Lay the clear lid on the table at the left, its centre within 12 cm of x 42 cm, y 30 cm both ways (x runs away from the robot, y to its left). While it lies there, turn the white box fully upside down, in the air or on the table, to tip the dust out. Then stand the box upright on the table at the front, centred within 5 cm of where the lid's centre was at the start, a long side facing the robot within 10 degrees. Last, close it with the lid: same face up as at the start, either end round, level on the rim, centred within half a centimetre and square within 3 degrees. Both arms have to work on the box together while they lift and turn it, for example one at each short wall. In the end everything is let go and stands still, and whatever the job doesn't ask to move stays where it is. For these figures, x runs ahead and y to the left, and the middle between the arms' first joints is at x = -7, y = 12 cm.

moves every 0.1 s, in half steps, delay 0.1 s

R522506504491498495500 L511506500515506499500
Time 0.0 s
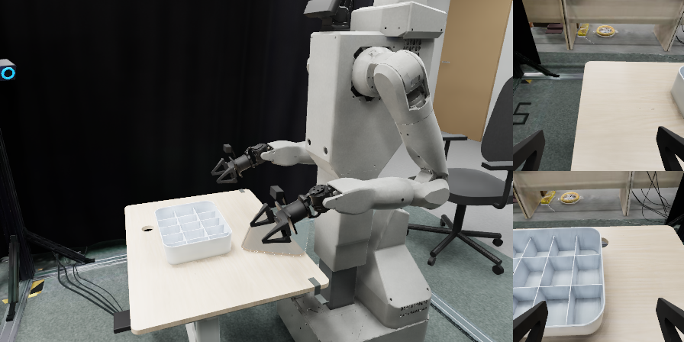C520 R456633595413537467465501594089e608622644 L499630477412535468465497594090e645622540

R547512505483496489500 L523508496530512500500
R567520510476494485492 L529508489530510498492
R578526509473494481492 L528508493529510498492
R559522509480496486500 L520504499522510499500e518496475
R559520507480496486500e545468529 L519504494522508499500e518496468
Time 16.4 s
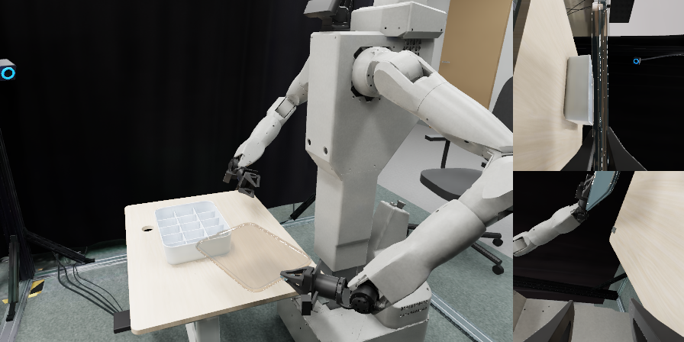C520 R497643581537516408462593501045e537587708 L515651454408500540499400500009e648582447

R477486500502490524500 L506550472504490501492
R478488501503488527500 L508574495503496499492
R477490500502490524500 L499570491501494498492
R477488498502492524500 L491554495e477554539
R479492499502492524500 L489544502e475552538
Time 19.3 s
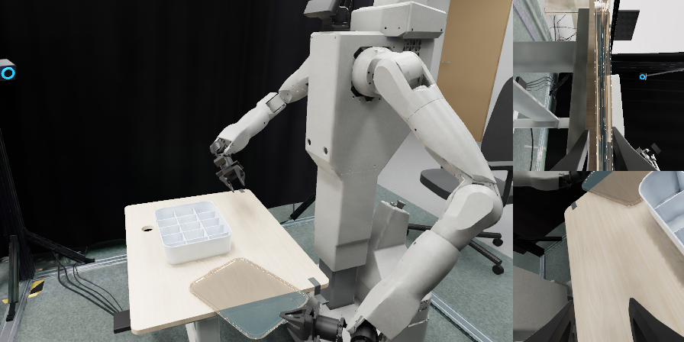C520 R481640580539550423415551489045e523582705 L515678447405499532501400499028e639604463

R459500483504486536500 L497498497500500500508
R461504479502486535500 L496494494
R465512479503486533500 L498494495
R465516479504486531500 L523494479
R465516479502486529500 L547494460
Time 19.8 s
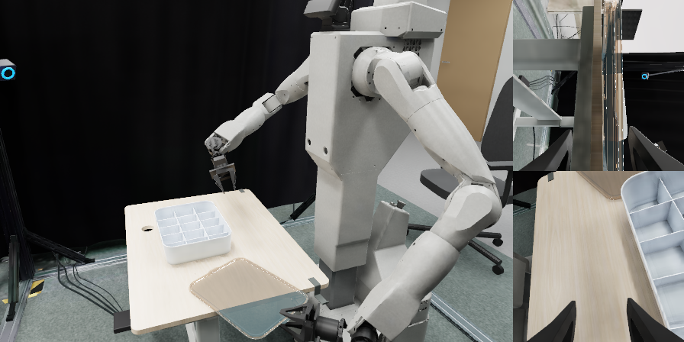C520 R472642577532564430405524478041e518583701 L515679448405500532500400499045e639604463

R473508481501492520500 L547498460
R471510481503492522500 L554500456
R467518479502488529500 L556490457
R475512482501492520500 L541492470
R473510480501492520500 L529482474496504501500
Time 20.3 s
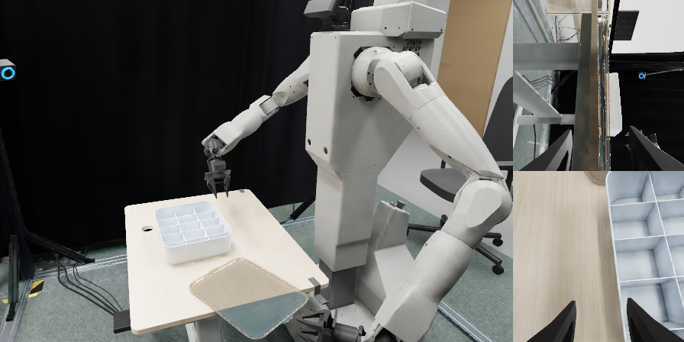C520 R465646573524572435405503469041e514585697 L527679440405499532500400499045e643599460

R467520479502488529500 L522466480492506504500
R474514484501492520500 L514440486487508506500
R494500487 L508422484483510506500e533448469
R499498496 L510420491483514505500e531444469
L505426504483514506500
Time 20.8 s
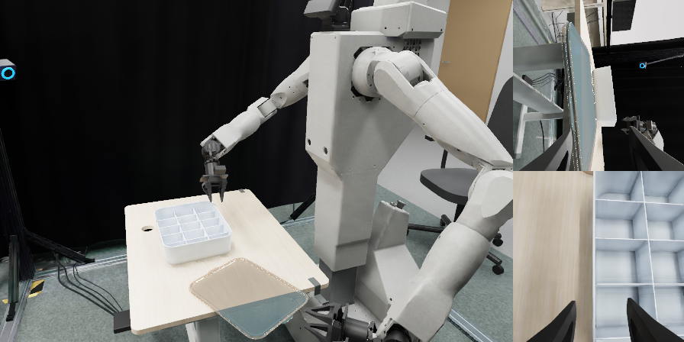C520 R461649570517576437408490463041e512587693 L530666436408499538505400508045e648590454

L501430515481516506500
L497434514481514506500
L487440525478516507500
L477446539474520507500
L481462534481516506500
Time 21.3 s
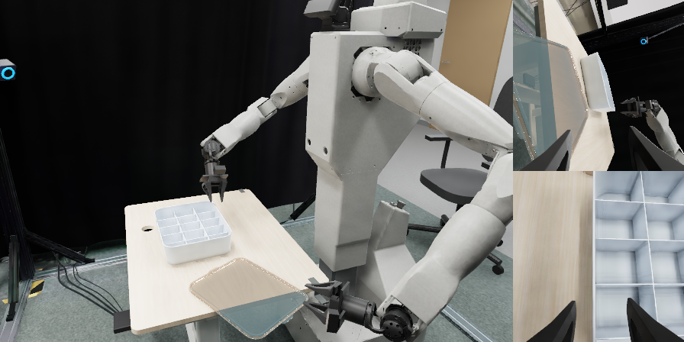C520 R461649570517576437408490463041e512587693 L529651440413502550512404525045e652579447

L475472538483514506496
L470480547476516508500e492500497
L472480543482514508500
L465476545484514509500
L460486551478516509500
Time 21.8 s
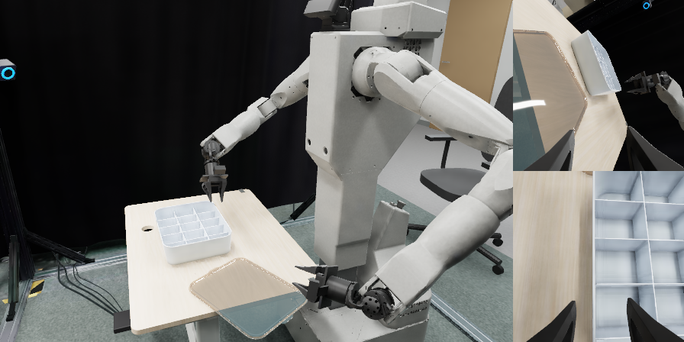C520 R461649570517576437408490463041e512587693 L523646451421508560521411539042e650576444

L467486550482514508500
L464482546484514509500
L461490554478516509500
L466492547480514508500
L461480549483514511500e480524508
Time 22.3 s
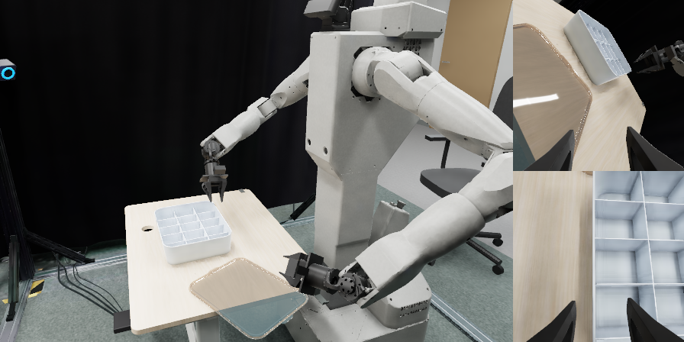C520 R461649570517576437408490463041e512587693 L516646464429516569532421552042e645579443

L459488553479516511500e476528508
L466490547484514509500
L464486553484514509500
L459490553478516509500
L465488545482514508500
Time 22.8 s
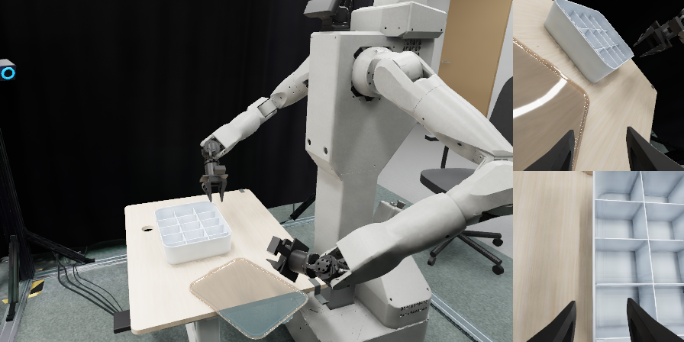C520 R461649570517576437408490463041e512587693 L508645476437524574544433560042e640584444

L461482548484514509500
L461490554478516509500
L469494548483514506500
L462482550484514509500
L459490553478516509500
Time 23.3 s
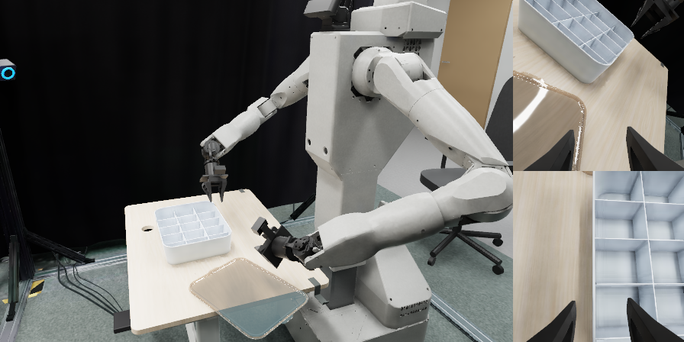C520 R461649570517576437408490463041e512587693 L500644489445533577557447563042e633589445

L465490545482514508500e466526511
L462482552484516509500e463530514
L462490556479516510500
L469490550482514508500
L462482552484514509500
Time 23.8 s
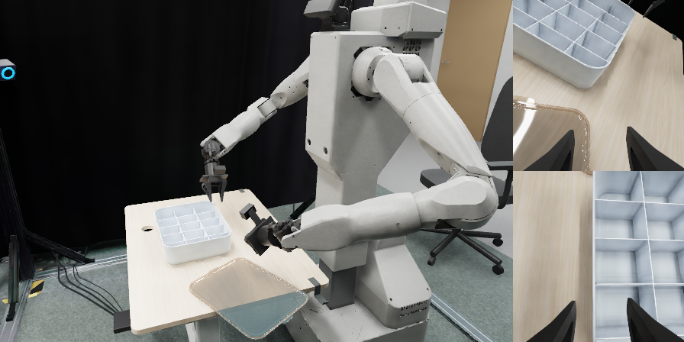C520 R461649570517576437408490463041e512587693 L493645502453545576568463563042e624594447

L461492554478516507500
L464490546482514508500
L461484554484514509500
L460490558479516510500
L466492553482514508500
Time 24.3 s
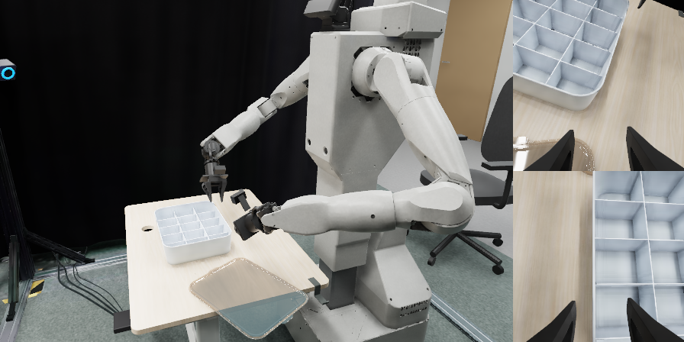C520 R461649570517576437408490463041e512587693 L485645514460556573578479559042e612599449

L460484558484514509500
L462494558480516508500
L464494551482514508500
L462492556482514508500
L467502554480514508500
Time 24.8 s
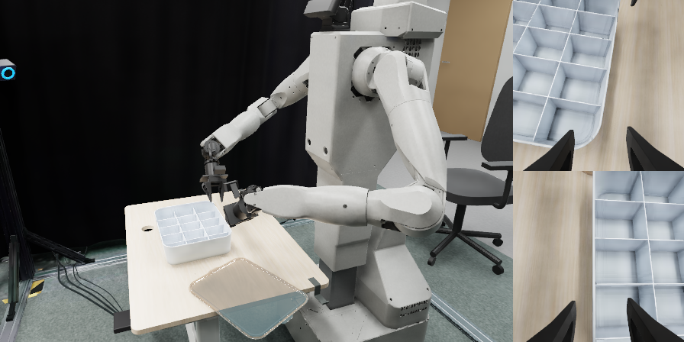C520 R461649570517576437408490463041e512587693 L477645529465565567586494551042e598602453

L471504551483514506500e448516526
L479494533492508505500e469514521
L485500529492506504500
L491508524491506501500
L490508522491506501500
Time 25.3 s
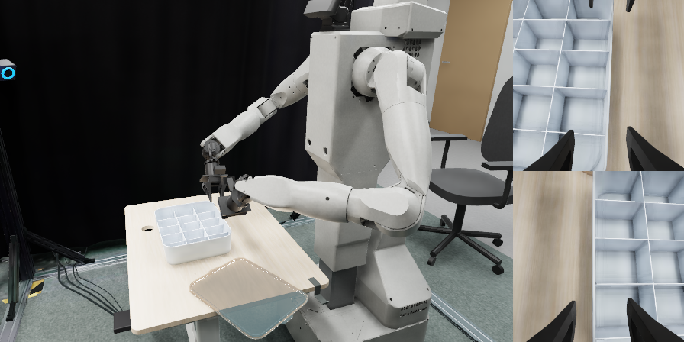C520 R461649570517576437408490463041e512587693 L473647539468572562590504543042e589605457

L487498523495504502500
L490500516495504502500
L493504512493504502500
L493504512493504502500
L493500512
